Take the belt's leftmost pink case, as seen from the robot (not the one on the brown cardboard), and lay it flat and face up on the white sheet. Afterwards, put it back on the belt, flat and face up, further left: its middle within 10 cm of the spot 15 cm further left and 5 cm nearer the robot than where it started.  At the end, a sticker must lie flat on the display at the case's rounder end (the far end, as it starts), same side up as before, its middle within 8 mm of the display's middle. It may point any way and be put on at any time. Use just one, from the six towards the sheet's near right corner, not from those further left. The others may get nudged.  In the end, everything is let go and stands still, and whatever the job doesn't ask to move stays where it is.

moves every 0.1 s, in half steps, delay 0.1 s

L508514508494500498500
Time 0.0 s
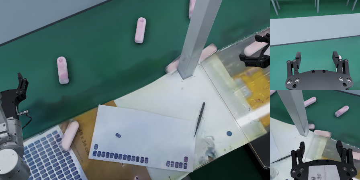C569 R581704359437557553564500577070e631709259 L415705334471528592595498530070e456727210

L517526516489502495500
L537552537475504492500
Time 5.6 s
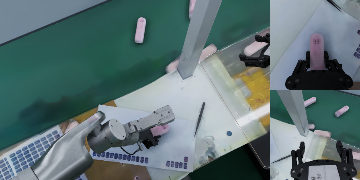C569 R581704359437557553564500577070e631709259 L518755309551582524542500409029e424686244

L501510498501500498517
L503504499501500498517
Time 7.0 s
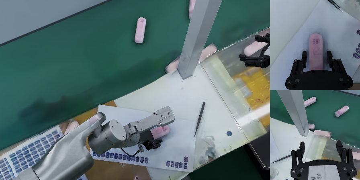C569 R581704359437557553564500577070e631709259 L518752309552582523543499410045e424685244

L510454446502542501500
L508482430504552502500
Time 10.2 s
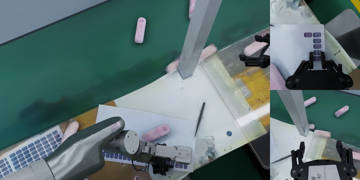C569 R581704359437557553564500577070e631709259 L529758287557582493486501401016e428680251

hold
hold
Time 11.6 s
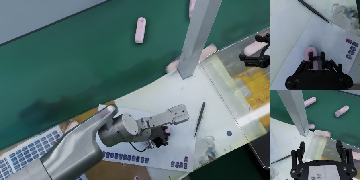C569 R581704359437557553564500577070e631709259 L526748311552582522538501408016e429687249

L503520514499492497500
L504514506
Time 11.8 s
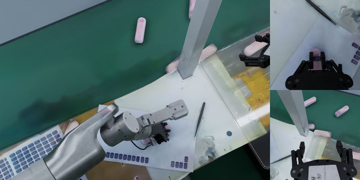C569 R581704359437557553564500577070e631709259 L526751313552582523541499409016e430689249

L503506503
hold
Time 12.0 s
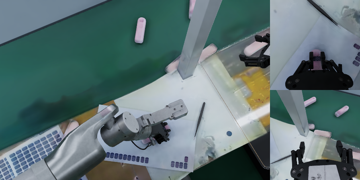C569 R581704359437557553564500577070e631709259 L526751313552582523542499409016e430689249

hold
hold
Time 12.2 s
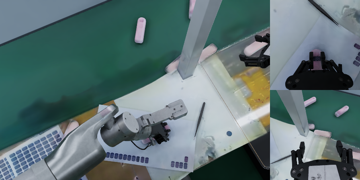C569 R581704359437557553564500577070e631709259 L526751313552582523542500409016e431690249

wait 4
L500498500500500500530
L500500500500500500530
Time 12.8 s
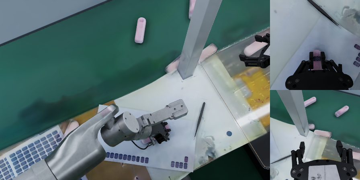C569 R581704359437557553564500577070e631709259 L526751313552582524542500409024e431690249

L500500500500500500521
L500500500500500500505
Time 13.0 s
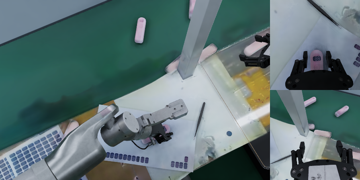C569 R581704359437557553564500577070e631709259 L526751313552582524542500409045e431690249

hold
hold
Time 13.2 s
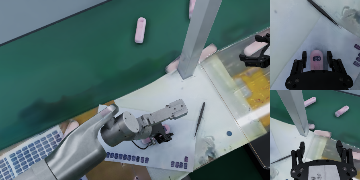C569 R581704359437557553564500577070e631709259 L526751313552582524542500409045e430690248

hold
L482510490
L466522484
L457528478
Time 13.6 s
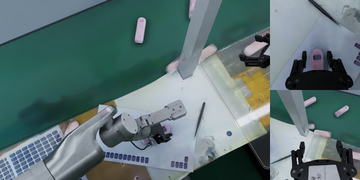C569 R581704359437557553564500577070e631709259 L523753312552582524542500409045e429689246

L461526479
L478516486499500502475
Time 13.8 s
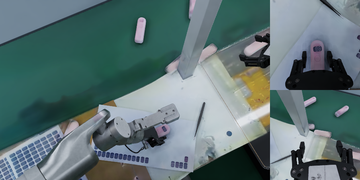C569 R581704359437557553564500577070e631709259 L519755310552582524542500409045e426689244

L492506492499500502475
L502500496500500500484
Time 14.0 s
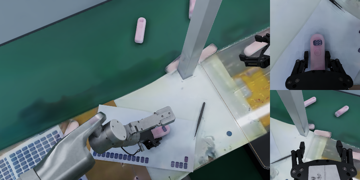C569 R581704359437557553564500577070e631709259 L518756309552582524542500409029e426689243

L501500498500500500492
L500500500500500500492
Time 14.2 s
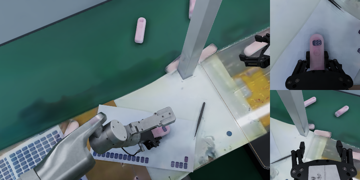C569 R581704359437557553564500577070e631709259 L518756309552582524542500409029e426689243

L500500500500500500492
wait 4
L498480499
L498460499
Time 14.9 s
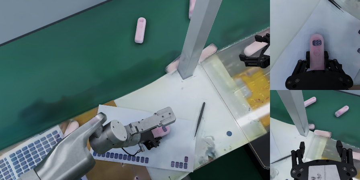C569 R581704359437557553564500577070e631709259 L518755309552582524542500409029e425689243

L464440513501488498490
L431432521501476498490
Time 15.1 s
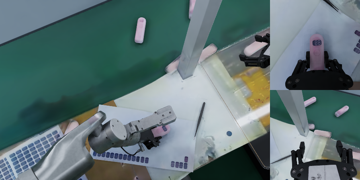C569 R581704359437557553564500577070e631709259 L516749309552582524544499410029e423687241

L393456534502464501490
L381482537502458501490
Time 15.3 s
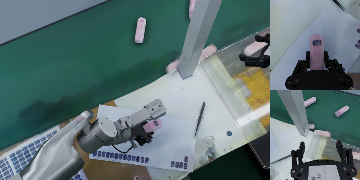C569 R581704359437557553564500577070e631709259 L506744313548582531555500416029e420686236

L371500535500454500490
L372502531500454500490
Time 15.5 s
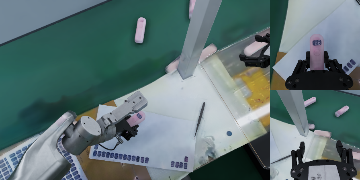C569 R581704359437557553564500577070e631709259 L490744317540582541571500429029e416687228

L370502531500454500490e478492450
L370502533500454500490e483490458
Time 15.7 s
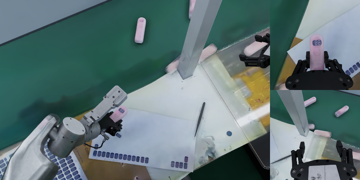C569 R581704359437557553564500577070e631709259 L477744320533582547581500442029e414686223

L366500535500456500490
L369500534500456500490
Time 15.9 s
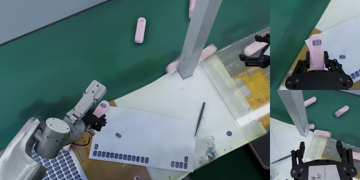C569 R581704359437557553564500577070e631709259 L468744323528582550588500452029e413686221

L367502534500454500490
L370502533500454500490
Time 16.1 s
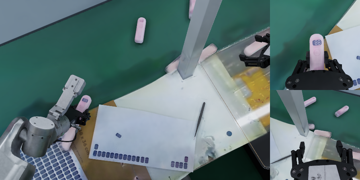C569 R581704359437557553564500577070e631709259 L454744327519582554594500467029e413686219

L370502533500454500490
L371500533500454500490
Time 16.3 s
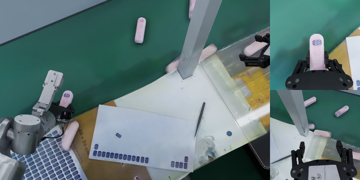C569 R581704359437557553564500577070e631709259 L441744330509582557599500483029e413687218

L371502533500456500490e500494515
L374506532501456498490e502492522
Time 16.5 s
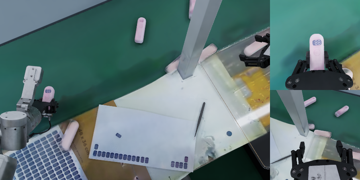C569 R581704359437557553564500577070e631709259 L428744334501582557600500499029e414687219

L396536526500464500490
L426570521500474500490
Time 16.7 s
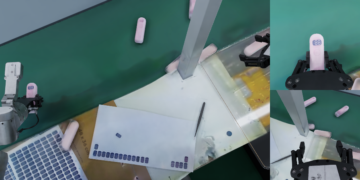C569 R581704359437557553564500577070e631709259 L416746337492581557599500513029e414687221

L466576508498488499490
L492564499
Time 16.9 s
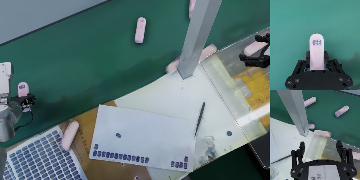C569 R581704359437557553564500577070e631709259 L411756338489582557598500518029e416690223

L503538499
L501526498
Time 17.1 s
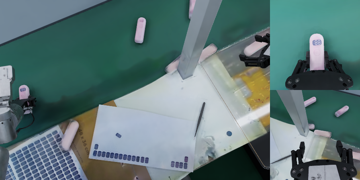C569 R581704359437557553564500577070e631709259 L412759338490582556598500518029e416690223

L500512500500500500517
L500506500500500500517
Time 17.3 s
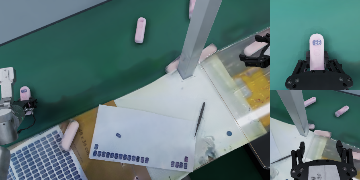C569 R581704359437557553564500577070e631709259 L411760338490582556598500518032e417691223

L502502501500500500513
hold
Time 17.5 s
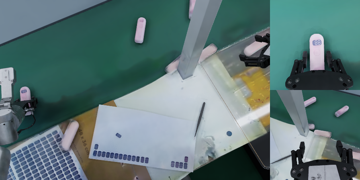C569 R581704359437557553564500577070e631709259 L411760338490582556598500518045e417691223

hold
hold
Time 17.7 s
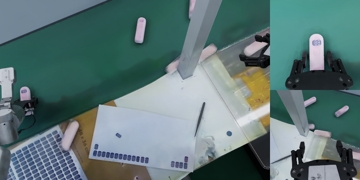C569 R581704359437557553564500577070e631709259 L412760338490582556598500518045e417691223

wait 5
L500482500
L500464500
L500434489
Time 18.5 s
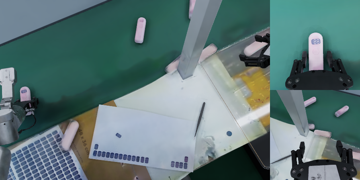C569 R581704359437557553564500577070e631709259 L412758337490582556598500518045e416690223

L502418475
L501434477
